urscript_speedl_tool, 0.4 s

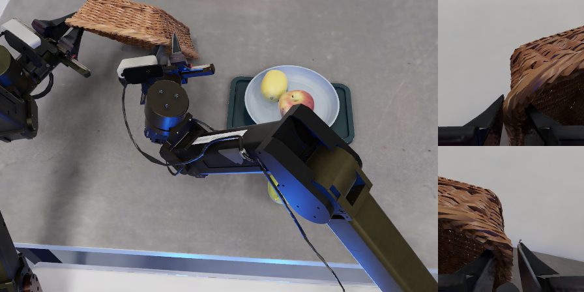R -90 530 571, 2 -14 99, 98 -20 -5, 19. L -262 529 626, 56 -16 81, 81 28 -51, 13. Camera 720, 0 84 54, 100 0 0

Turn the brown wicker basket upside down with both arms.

speedl(in_tool([-0.035, -0.024, -0.051, -0.06, -0.11, -0.08]), a=5) # right
rq_move(255) # right
speedl(in_tool([-0.035, 0.022, -0.050, 0.06, -0.10, 0.07]), a=5) # left
rq_move(255) # left
